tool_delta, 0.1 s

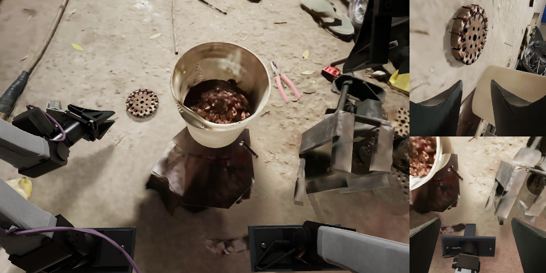R 264 250 211, -3 89 46, 100 2 2, 87. L -297 603 288, 34 47 81, 28 -88 39, 35. Camera 696, 1 94 35, 100 -1 0

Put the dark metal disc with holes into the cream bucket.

L500496528496498490499
